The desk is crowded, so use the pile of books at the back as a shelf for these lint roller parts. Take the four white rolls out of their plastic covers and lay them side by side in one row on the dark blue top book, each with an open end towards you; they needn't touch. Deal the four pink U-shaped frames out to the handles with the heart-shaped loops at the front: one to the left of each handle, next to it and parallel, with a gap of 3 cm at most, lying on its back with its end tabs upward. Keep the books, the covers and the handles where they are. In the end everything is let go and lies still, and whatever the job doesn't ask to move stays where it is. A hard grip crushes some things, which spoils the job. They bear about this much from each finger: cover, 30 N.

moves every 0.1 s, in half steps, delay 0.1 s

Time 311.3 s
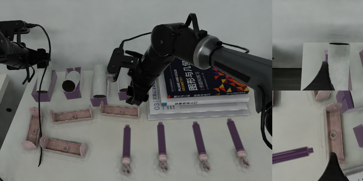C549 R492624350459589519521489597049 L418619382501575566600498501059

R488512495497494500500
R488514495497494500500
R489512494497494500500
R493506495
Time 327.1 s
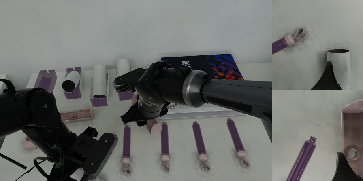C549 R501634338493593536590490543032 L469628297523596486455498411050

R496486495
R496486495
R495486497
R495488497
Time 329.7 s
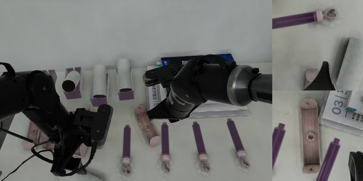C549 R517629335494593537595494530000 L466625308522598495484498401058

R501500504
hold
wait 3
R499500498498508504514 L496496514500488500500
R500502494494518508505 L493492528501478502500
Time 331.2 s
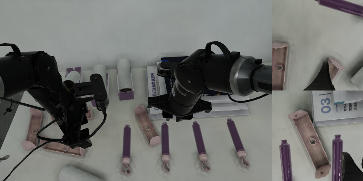C549 R517629334491596525599512491019 L463623323518598505531499405058

R499508477472544514500 L473492561507452502500
R499508477472544514500 L473490561508452503500
R496506477472544514500 L472490562510452502500
R494504476471544512500 L472490562508450501500
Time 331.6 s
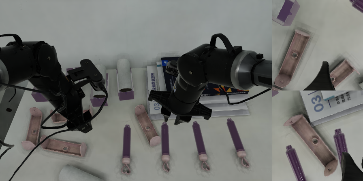C549 R516629332488598517592518466019 L460622331515598512555502417058

R493502477471544512500 L470490563510450499500
R492500475469542514500 L469488562510450499500
R492500475469542514500 L468488560510452499500
R490498477469542514500 L468488560511452498500
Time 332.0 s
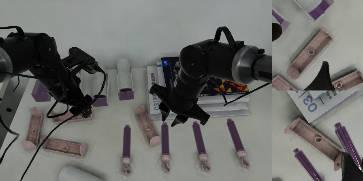C549 R514628331482598508580519443019 L456621340512597519577503436058

R487496477467542513500 L466488559511452498500
R486494478467542513500 L466486559513452497500
R485494476467540513500 L466486559513452497500
R485492476467540513500 L466484559513452497500
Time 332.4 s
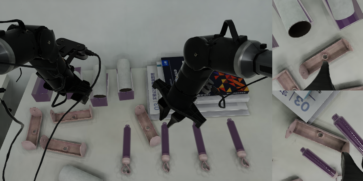C549 R512626330475597500563516424019 L453620348508596526591503460058

R484490479468536512500 L465484557514454495500
R486490481470532511500 L464484553514456495500
R490494482477522507500 L472488538511470498500
R493496483478516506500 L477488534510474499500
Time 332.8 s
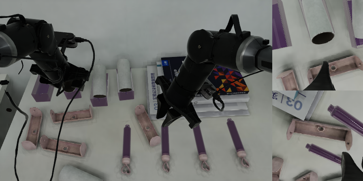C549 R509624329467594493546510412019 L449619356504594533599502485058

R493498483480514504500 L480488531509478498500
R494498484481512503500 L478488530509478498500
R495500486486508502500 L482490521507486499500
R497500484487506501500 L483490517508488501500
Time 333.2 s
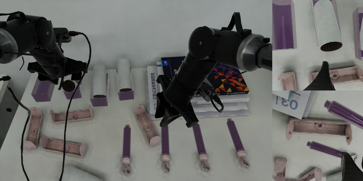C549 R508623329464593490540505408019 L447618360501593536600499498058

R498500486489506502500 L483490517508488501500
R498500486486508502500 L482488521508486501500
R497500487489506502500 L483490520507490502500
R498502486490504501500 L485490519507490502500
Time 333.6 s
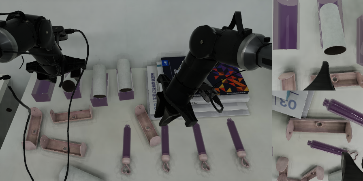C549 R508622329463592489537503407019 L445618362500593538600498505058

R498504486492502499500 L485490519507490502500
R499504487492500499500 L486490515506492500500
R499504487492500499500 L488492511504496502500
R499502487493500501500 L490492506
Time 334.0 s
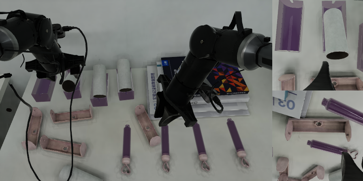C549 R508622328462592488536502407019 L445617364499592539599497510058

R499500493 L492492507
R499500496 L494492505
L493494504
L491496502
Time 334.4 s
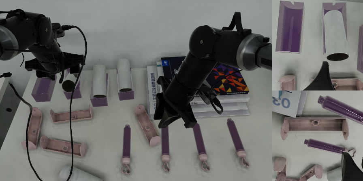C549 R507622327462591485536500407019 L444617364499592539599497510058

L494496502
L497496503
L500496500
hold
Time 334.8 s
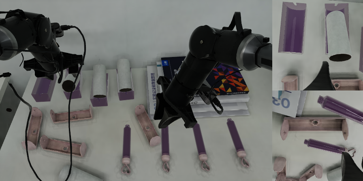C549 R507622327462591485536500407019 L443617364498592539599498510058

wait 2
R496526498 L501520507
R489550496503500500500 L501542513
R483568496 L499562517
R480574499 L495578518
R479564497506498500500 L495576518
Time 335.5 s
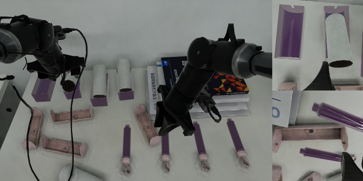C549 R507630325463591484534497406019 L444622367498591541599498510058

R480556499506498500500 L496566517
R483542502506498500494 L496552511500500500494
R484532503506498500494 L497540508500500500494
R489518502506498500490 L497528503500500500488
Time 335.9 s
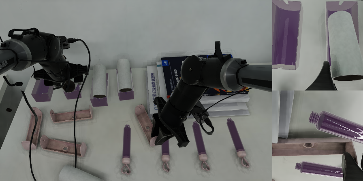C549 R505639324463592484535497406016 L443631370498591541600498510055

R491508502504498502492 L497520500497500500488
R493504504504498502494 L497514497497500500488
R494502502504498502495 L499512498497500500488
R495500504 L500510500497500500488
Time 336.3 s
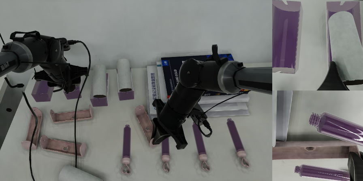C549 R505641324463592484535498406002 L443632370498591542600498510040

R497500503501500502500 L500510500498500501488
R498488501 L500496500498500501488
R497476500499500498504 L500482500500500500494
R497460500 L502462496499500498494
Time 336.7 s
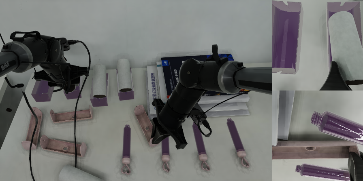C549 R504640325463591485535498406001 L443632371498591542600498510038

R496442501 L501446492497500500494
R496430498 L501430489497500500504
R496424498 L502424487
R497444497 L504448489
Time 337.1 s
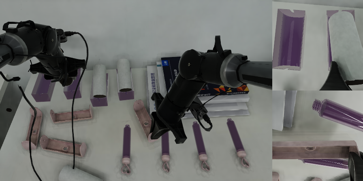C549 R503633325462591484534498406001 L442623370497590543599499510038

R499466498 L505474490
R500482500 L505494490
R500486500 L506500492
R500486500 L505500493
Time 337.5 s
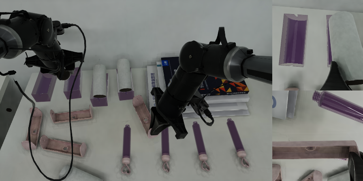C549 R503629325463591484534498406001 L442618370496590543599499510038

R500488500 L505500493
R500488500 L505498496
R498492501 L503498497
R500496500 L502496499
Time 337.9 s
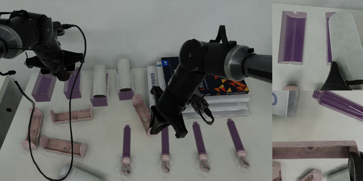C549 R503628324463591484534498406001 L442619369497591541599499510038

hold
hold
hold
hold
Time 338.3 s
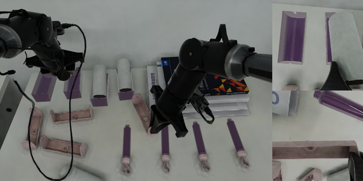C549 R503628325463592485535498406001 L443618369497591541599498510038

R525496504501506502500 L529492506504500502500
R552492508503512503500 L557484511510502505500
R573490508504516505500 L575476516514502507500
R580492509505518506500 L580474518515502508500
R579496505505518506500 L575474519515500508500
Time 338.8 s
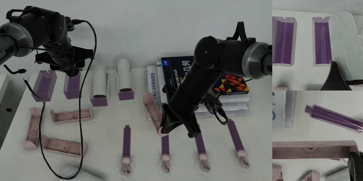C549 R512626324462592486530498405001 L451615371497589546600499508038

R579500499505518506500 L573478516514498507500
R580504494504518505500 L573486513514498507500
R579508490505518503500 L574490512512498505500
R576514486504518502500 L577496509514498504500
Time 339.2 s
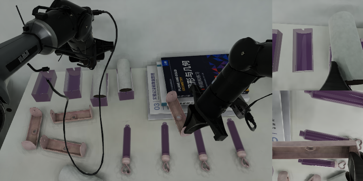C549 R525625322459591491521500402001 L464610373495584554600501508038

R576518484504518502500 L579502508514500504500
R572524479501520502500 L579508508512500505500
R572526476500520500500 L580508507514500504500
R567530473500520500500 L581510504514500504500
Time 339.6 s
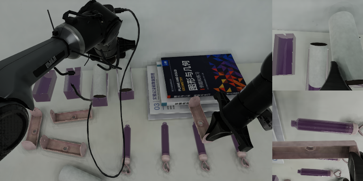C549 R538628318459591495512500401001 L478609375495580560600501508038

R564534470499518498500 L581512501514500504500
R551542474499516498500 L581514501513500502500
R540546478499514498500 L579518499513500502500
R522546491500508500500 L578524495513500502500
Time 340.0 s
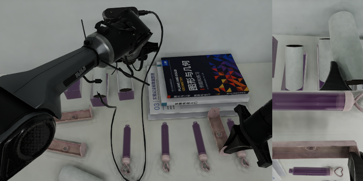C549 R547633313459591496503497400001 L492609375495575566600500507038

R510546499 L577528494513500502500
R504540502 L577530491511502501500
R504534502 L576532489510502502500
R504524502 L574532488511502501500
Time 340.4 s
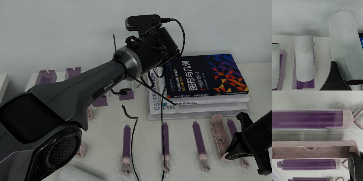C549 R549638312459591498502498400001 L505613373497571570600499506038

R504518502 L575534485513502502500
R504514502500504500515 L572534482513502502500
R504514499500504500515 L571534480511502501500
R504512499499504498509 L562538483510504499500
